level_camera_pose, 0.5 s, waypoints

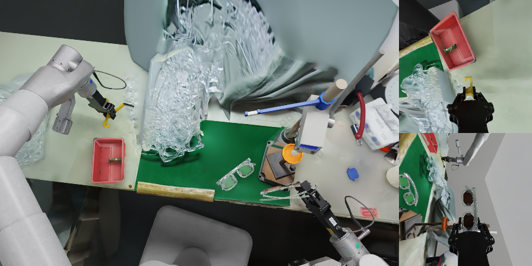R 256 739 78, -59 -8 80, 1 -100 -9, 46. L -303 934 343, 20 96 -21, -90 26 34, 21. Camera 1003, 0 96 29, 100 0 0
R564685269441492580501400491046 L424734336520596479410526534021

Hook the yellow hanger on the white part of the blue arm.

R564685269441492580502400491000 L439721326565574484425567502011
